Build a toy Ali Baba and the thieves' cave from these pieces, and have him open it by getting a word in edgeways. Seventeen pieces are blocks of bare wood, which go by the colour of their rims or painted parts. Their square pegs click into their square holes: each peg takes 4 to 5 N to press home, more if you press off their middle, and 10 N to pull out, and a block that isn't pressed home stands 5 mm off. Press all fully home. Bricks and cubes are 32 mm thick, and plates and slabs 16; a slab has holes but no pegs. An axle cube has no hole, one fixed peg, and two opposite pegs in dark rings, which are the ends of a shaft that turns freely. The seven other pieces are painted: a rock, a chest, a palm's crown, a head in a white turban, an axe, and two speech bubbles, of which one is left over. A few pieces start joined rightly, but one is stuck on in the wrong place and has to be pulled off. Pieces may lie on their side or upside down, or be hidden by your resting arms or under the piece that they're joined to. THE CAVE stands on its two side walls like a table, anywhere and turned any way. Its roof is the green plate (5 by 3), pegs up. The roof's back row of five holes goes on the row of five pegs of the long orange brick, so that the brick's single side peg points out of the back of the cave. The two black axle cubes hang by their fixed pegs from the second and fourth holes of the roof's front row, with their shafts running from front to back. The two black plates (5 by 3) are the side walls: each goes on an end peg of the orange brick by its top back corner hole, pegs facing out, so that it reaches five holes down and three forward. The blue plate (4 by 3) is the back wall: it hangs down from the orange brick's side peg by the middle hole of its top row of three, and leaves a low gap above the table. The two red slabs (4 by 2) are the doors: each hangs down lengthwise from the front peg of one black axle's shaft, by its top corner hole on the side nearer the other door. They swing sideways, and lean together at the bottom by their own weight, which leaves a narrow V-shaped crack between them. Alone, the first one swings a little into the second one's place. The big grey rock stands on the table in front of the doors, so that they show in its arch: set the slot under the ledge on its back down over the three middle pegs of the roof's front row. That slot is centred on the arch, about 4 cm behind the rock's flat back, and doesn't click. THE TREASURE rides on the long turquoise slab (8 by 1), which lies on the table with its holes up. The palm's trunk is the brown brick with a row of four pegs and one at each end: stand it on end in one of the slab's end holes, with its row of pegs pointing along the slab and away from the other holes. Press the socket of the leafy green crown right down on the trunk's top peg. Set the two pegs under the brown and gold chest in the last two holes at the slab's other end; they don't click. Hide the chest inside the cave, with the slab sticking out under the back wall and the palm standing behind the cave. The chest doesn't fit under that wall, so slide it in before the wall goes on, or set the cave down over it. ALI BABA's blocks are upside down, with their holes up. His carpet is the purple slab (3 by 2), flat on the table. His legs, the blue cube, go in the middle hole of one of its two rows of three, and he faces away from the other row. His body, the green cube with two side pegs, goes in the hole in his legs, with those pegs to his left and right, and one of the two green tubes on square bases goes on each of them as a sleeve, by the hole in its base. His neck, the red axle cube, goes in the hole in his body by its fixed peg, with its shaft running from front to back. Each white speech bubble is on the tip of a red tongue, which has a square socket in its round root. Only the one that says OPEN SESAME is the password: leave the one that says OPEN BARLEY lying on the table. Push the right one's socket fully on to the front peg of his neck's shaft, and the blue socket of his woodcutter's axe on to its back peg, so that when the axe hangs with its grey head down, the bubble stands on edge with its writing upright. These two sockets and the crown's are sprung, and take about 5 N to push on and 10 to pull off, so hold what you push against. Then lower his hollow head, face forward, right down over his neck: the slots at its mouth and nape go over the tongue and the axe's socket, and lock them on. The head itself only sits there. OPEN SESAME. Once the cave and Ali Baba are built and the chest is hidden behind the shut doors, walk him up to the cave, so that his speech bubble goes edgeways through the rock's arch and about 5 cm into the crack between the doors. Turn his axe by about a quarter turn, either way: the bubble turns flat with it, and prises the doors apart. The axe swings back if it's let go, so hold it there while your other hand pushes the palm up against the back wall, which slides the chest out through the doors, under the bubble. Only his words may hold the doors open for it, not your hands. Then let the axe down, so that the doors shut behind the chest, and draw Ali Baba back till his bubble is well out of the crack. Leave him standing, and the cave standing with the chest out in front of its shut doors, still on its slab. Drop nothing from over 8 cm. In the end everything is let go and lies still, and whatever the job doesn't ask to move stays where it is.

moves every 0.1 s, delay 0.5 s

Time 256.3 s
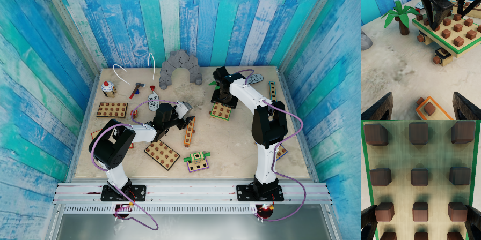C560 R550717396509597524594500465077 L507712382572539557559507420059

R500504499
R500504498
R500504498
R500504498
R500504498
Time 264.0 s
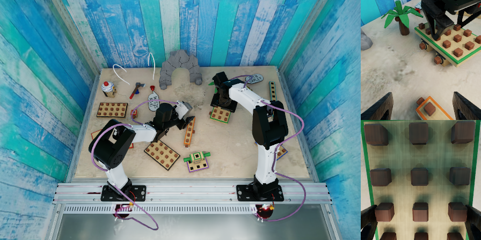C560 R550723395509596526594500465077 L507712382572539557559507420059

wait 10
R501492499 L489501497498501502500
R501483499 L479501494497503504500
R500475499 L466506494495504507500
R498468501 L459509491493506509500
R496471502503500502490 L466512486492507509500
R492471501504499503490 L467520484491508509500
R488469500505499503490 L467524484491509509500
R484463501506498504490 L461525487492509508500
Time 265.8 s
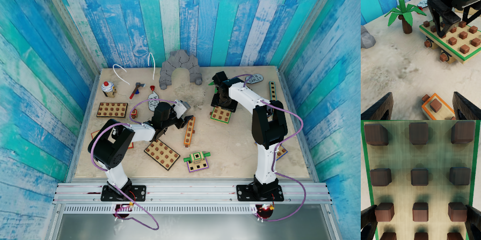C560 R551722394511597523593498465077 L503712383572540557560508420059

R486465503507499505490 L471519487494508507500
R484460501507499505490 L473517479495509506500
R482455498508500505490 L473517472495511505500
R476446497509499506490 L466518468495512505500
R480454498509499506490 L473516470495509504500
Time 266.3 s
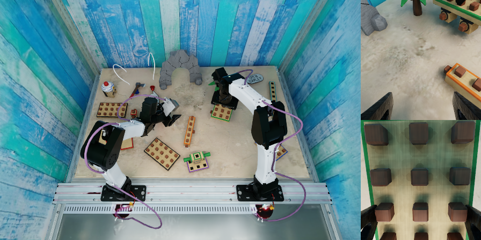C560 R550716394512597522594496466077 L488715386569548554557509418059

R480453494508500506490 L486508457495510502500
R479452491508500506490 L495502445496512500500
R473444489510499507490 L496498436496512499500
R477451491509499507490 L497499447495510499500
R475456488508499507490 L499502450494509499500
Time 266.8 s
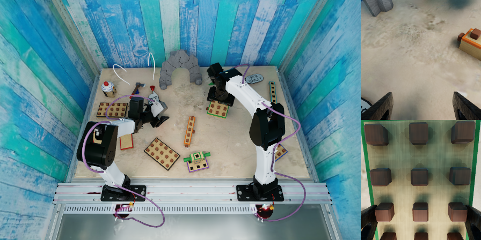C560 R543707393510596525595498469077 L473720386568554550553512416059

R473458485508500508490 L502505447493509499500
R466457483508499508490 L503506440493509498500
R471463486508499508490 L503506450493507498500
R470472487507499507490 L504507454493507498500
R470484486504500506490 L504509455492506498500
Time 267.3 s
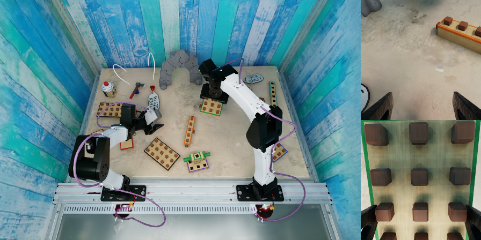C560 R534697390507595529596501472077 L469717374572553546545515412059

R463488485504499506490 L504511449492507498500
R469489490504500506490 L504510457492506498500
R470501491502500505490 L504511460492506498500
R473510491501501504490 L505513462491506498500
R468516488500501503490 L505514458491506498500
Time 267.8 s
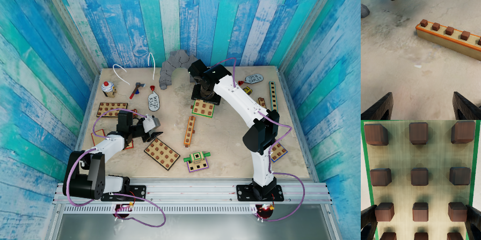C560 R522690383503595532597505476077 L469715361575552542539516410059

R473512491501500504490 L505513463492505499500
R474519492500501503490 L505512465492506499500
R477523493500501503490 L505513466491506499500
R477524493500501502490 L505514467491505499500
R477527491500500502490 L505514469491505499500
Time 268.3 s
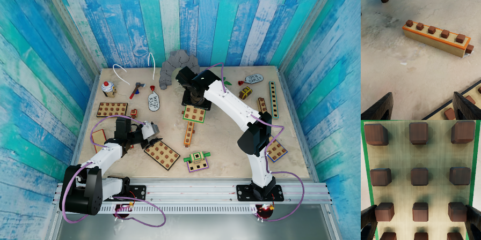C560 R512692377502595532598505479077 L469715354576550540537516409059

R479525492500501502490 L504514473491505499500
R483521494 L504513477491504499500
R486512499502502503490 L504513477492504499500
R489510500502502503490 L503513478492504499500
R490509500502501503490 L503513478492504499500
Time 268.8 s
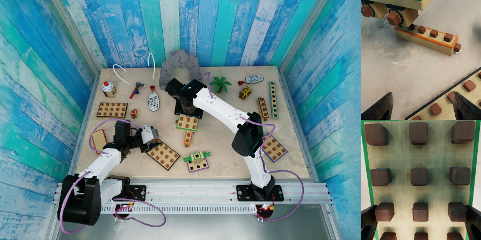C560 R504701371505596527598501481077 L469715349577550539536517408059

R490509499502501503490 L503512478492504499500
R491509498501501503490 L503512478492504499500
R491508499501501503490 L503512479492503499500
R493508500501501504490 L503513479492503499500
R494508501502501504490 L503512479492503499500
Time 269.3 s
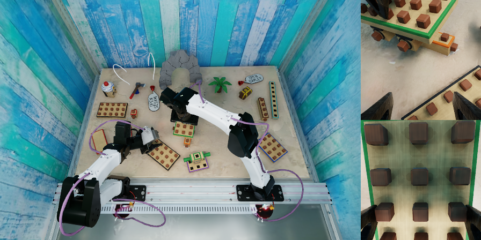C560 R500710368508597525598497481077 L470715348578550538535516408059

R494508501502501504490 L503512479492503499500
R493505502502501505490 L503512479492503499500
R492501503503501505490 L503512479492503499500
R493499502502501505490 L503512479492503499500
R493497502502500504490 L503512479492503499500
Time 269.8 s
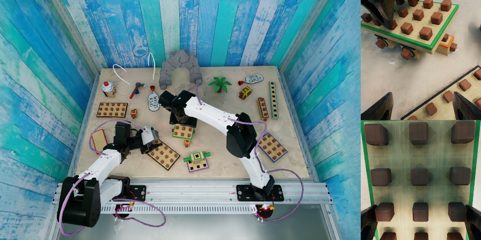C560 R500713367509597524598496481077 L470715348578550538535516408059

R494497501502500504490 L503512479492503499500
R494497502502500504490 L503510482493503499500
R494497502502500504490 L502506488495502499500
R494497501502500504490 L502503493497502499500
R494497501502500504490 L501502496
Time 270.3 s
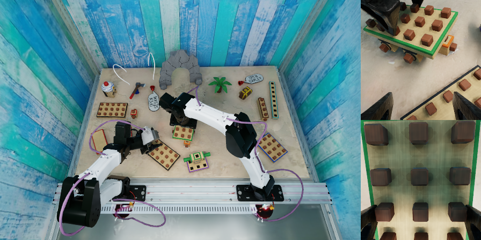C560 R500716367509597524598496481077 L470715347578550538535516408059

R494497501502500504490 L501502496
R494497501502500504490 L501502497
R494497501502500504490 L500502497
R495496501502500504490 L500502497
R496494501501501503490 L500502497
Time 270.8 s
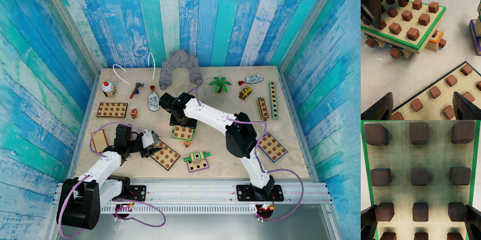C560 R500716367509597524598496481077 L470717343579551534533511406059

R497493501501501503490 L500502498
R498492501501501503490 L500502498
R498492501501500503490 L500502498
R498492501 L500502498
R498492500 L500502499
